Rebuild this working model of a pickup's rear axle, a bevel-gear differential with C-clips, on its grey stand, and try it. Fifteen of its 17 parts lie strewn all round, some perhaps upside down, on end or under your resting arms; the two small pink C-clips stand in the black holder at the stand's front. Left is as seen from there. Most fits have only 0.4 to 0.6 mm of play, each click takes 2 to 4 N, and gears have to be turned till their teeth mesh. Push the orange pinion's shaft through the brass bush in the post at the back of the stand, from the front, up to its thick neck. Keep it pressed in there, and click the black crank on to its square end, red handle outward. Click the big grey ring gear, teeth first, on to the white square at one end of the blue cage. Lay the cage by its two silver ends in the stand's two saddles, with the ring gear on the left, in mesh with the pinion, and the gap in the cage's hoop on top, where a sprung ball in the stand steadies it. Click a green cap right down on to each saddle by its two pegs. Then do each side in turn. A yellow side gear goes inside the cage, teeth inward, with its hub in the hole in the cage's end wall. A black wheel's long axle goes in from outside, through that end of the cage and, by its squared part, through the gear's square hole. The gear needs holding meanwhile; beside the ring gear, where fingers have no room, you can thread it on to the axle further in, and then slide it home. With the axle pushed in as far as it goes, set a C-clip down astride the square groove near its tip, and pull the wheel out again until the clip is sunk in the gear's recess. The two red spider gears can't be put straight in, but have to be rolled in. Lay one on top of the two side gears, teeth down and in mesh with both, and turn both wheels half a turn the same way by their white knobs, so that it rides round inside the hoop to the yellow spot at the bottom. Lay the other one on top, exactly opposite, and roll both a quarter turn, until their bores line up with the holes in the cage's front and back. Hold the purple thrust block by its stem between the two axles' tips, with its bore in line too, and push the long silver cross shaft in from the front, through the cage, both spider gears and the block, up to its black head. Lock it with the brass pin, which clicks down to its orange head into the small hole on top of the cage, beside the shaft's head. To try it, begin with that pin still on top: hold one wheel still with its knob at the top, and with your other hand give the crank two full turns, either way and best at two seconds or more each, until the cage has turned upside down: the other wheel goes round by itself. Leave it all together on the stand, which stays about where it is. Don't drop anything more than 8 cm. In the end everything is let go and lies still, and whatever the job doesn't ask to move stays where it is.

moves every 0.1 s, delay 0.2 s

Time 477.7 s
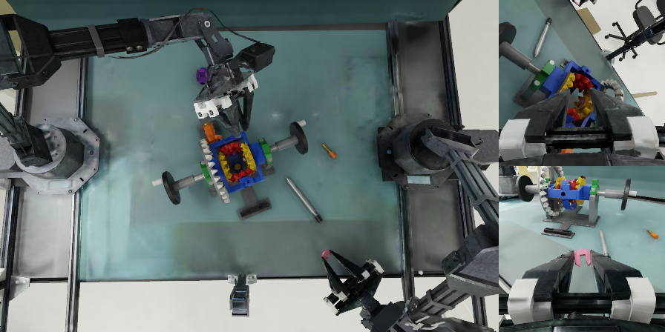C581 R549681227438503578578500562022 L500651290534554423449442436022

R503500496 L504495501
R503500496 L503496505
R503500496 L503496504
R503500496 L503496505
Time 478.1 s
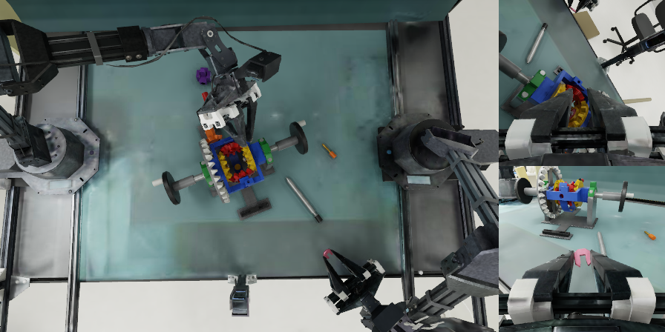C581 R549681227438502578578500562022 L502650287535554423450442436018

R502499497 L502498504
R501499498 L501500503
L500500503
L500500502
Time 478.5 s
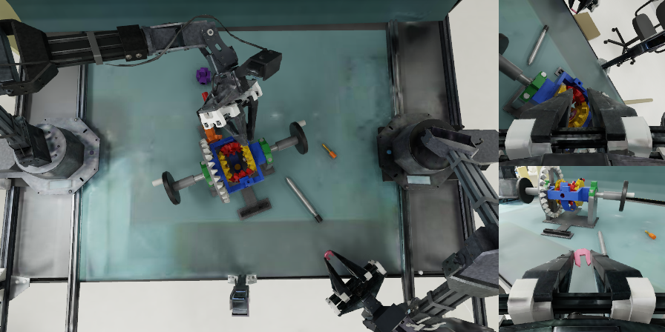C581 R550681226437503578578500563022 L502649287535554424450442436018

hold
hold
hold
hold
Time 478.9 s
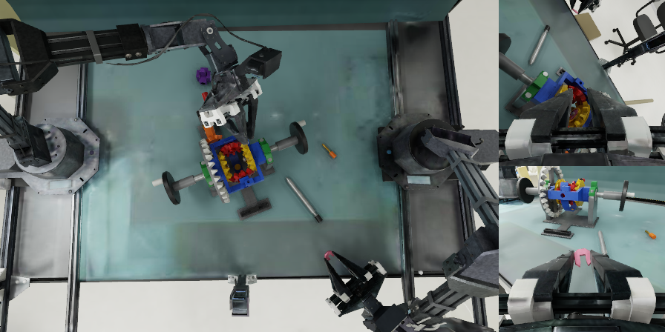C581 R550681226437503578578500563022 L503649288536554424451442435018

R501500500 L509500488498496503500
L509500487497496503500
L506501488
L502502492
L501502496
L501502497
